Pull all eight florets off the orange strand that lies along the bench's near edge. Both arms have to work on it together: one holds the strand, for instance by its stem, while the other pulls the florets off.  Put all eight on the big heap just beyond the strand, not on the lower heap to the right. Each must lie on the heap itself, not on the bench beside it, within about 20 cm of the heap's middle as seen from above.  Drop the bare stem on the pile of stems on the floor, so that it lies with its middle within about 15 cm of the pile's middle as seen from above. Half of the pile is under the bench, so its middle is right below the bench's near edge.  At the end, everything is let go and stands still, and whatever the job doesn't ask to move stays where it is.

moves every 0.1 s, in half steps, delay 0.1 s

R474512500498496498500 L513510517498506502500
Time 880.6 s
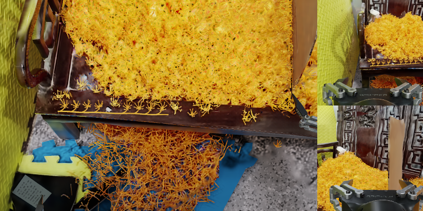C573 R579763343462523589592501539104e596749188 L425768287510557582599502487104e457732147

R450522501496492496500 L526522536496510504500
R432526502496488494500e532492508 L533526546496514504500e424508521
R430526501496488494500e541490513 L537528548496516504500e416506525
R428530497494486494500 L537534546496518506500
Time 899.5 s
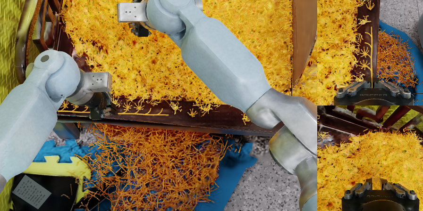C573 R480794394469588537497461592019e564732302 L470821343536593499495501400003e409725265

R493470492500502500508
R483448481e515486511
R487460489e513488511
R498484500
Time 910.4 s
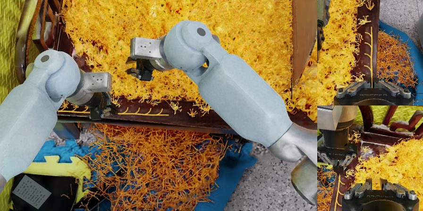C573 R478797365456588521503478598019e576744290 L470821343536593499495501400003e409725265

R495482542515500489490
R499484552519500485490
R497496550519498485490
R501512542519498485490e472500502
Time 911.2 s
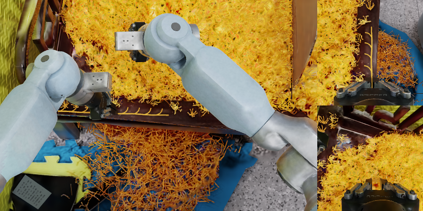C573 R479799380469588537498461592019e568740295 L470821343536593499495501400003e409725265

R496500500500500502514
R494496498500500502510
R487472487500500502508
R479448477
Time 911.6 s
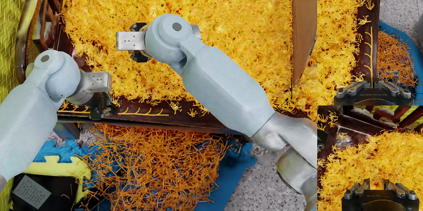C573 R479799380469588536498461592027e568741294 L470821343536593499495501400003e409725265

R483458487
R492482497
hold
hold
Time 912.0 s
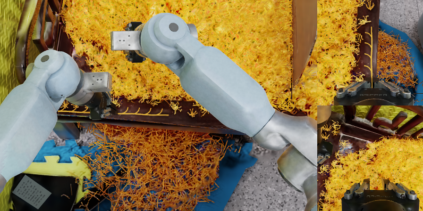C573 R477793378468588536498461592028e569740295 L470821343536593499495501400003e409725265

hold
R494514472492500507500 L498502500500500500514
R488526445481500515500 L498500500500500500508
R494520462485500509500 L500500500500500500506
R494516464487500509500 L498476498
R487522447483500513500 L496452498
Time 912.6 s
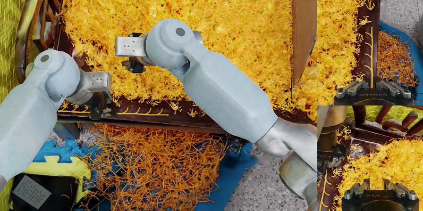C573 R475797370463588528500470595028e570743292 L470821342535593499495500400010e409725265

R491526451485500511500 L499446510502500500500
R491520455485500513500 L476452523505500510500
R491518451483500515500 L448460525505500520500
R496518464485500511500 L455468521505500516500
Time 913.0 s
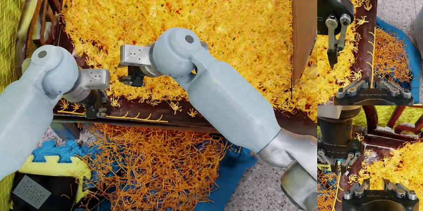C573 R473801359454587518502482598028e571747287 L465814342529596498495499400011e406721265

R492516465483500513494 L457482521505500516500
R491518459479502517494 L445492518503502522500e495468520
R493524455481502513492 L442492522502500526500e498464524
R493522459485500509495 L442492524504500526500
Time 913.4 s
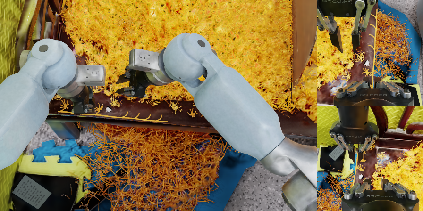C573 R472805351446584507504495600022e572751282 L454812344514599498495499400011e405716268

R490516465494500506494 L457494519504502526509
R492514469 L463494518504500526509
R490512471500500502494 L473492518502500524512
R491512477 L475492516502502524507
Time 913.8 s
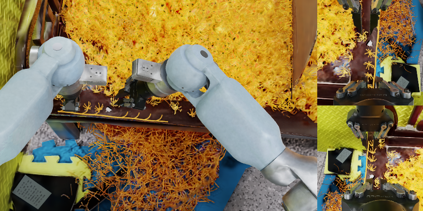C573 R471808344444583503504499600016e573753278 L443813345494600499495499400019e406712272

R495508486 L487490515503502514500e509476523
R495508490 L489492513504500504507e501476512
R495510492e506498502 L481490517504500504507
R495510490e508498505 L485492513502500502505
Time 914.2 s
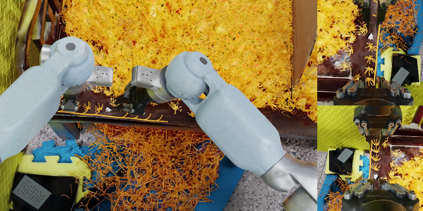C573 R470810342443582503504499600012e574755276 L440813346485599500494499400028e408709275

R500510496 L489492513
R498508500 L491490513
R498510498 L489490513
R498508496 L493490514
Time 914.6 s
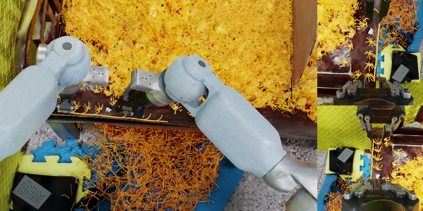C573 R470812341443582503504499600012e575755276 L437813346484599499494498400031e407708275

R496508496 L493492514e498482506
R496508498 L493492516e498480506
R496508498 L489490515
R496506498e503496508 L495490514
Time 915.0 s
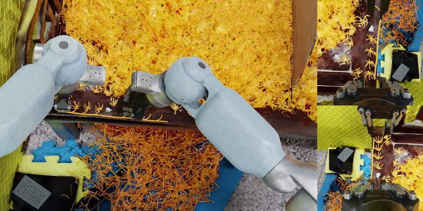C573 R470814341443582503504499600012e575755275 L436814347484599499494498400031e407707275

R496502498e505496508 L499490512
L501490512
L501490512
L503490512
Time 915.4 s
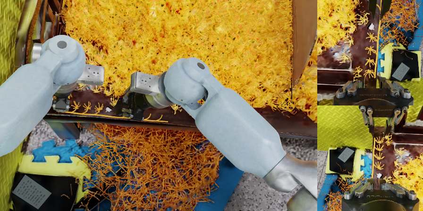C573 R469814340443582503504499600012e575754276 L435813347484599499494499400031e407706275

L503494510
L502496506
L502498504
hold
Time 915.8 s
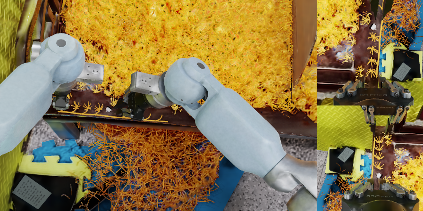C573 R470814340443582503504499600012e575754276 L435813348484599500495499400031e407706275

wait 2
R499508490500502500500 L502502500
R497514482500506500500 L500504500500502500500
R497510482 L500504500
R497510492500504500500 L500506498500504500500
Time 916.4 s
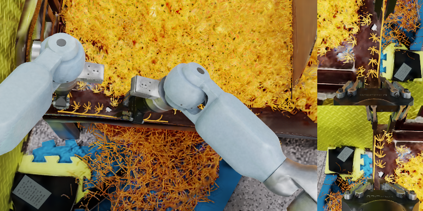C573 R470816338444583504507499600012e575755274 L435813349484599501494500400031e407706275

R496512500500506500500 L500508496
R496512496 L498508496
R500512498 L498506496500502502500
R500510500 L498506496e500488504
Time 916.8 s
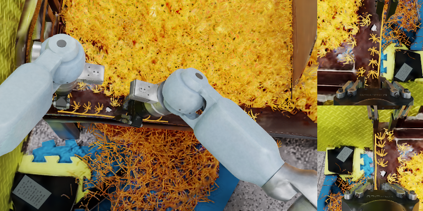C573 R469819338444583506509499600012e575756272 L436813349485599501492500400031e407706275

R498512498e508498503 L500508496500504500500e500488506
R498508498e510496505
R504506500 L500504496
R504506500 L500504496498504500500
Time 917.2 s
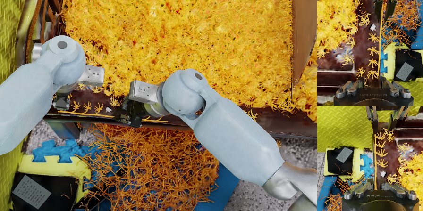C573 R468819338443582506509500600012e575756273 L435814349485599502491500400031e407705276

R504506500500502500488 L500504496
R504506498500502500488 L498504496
R504502498500500500495 L498502498
R504498498e511494509
